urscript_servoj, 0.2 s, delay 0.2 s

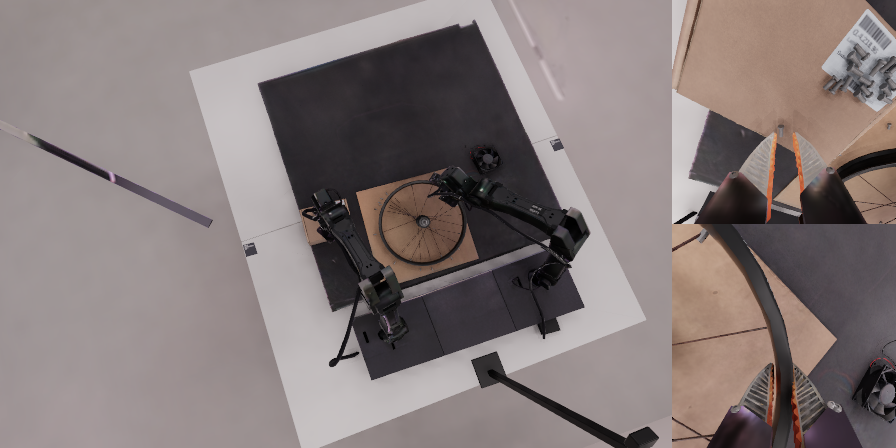R joints 36 116 86 -40 12 -12, 412 -66 105, 40 1 -92, 60 -75 26, 14. L joints 12 117 97 -67 0 -17, 396 361 117, 3 1 -100, 46 -89 1, 14. Camera 196 416 1303, 18 -6 -98, -33 -94 0
servoj([0.6348, 2.0228, 1.5066, -0.7048, 0.2075, -0.2061]) # right
rq_move(216) # right
servoj([0.2079, 2.0476, 1.6965, -1.1757, -0.0006, -0.2981]) # left
rq_move(215) # left

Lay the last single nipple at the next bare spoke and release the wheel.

servoj([0.6364, 2.0275, 1.5168, -0.7079, 0.2027, -0.2055]) # right
rq_move(228) # right
servoj([0.2132, 2.0989, 1.6963, -1.1751, 0.0035, -0.2926]) # left
rq_move(219) # left
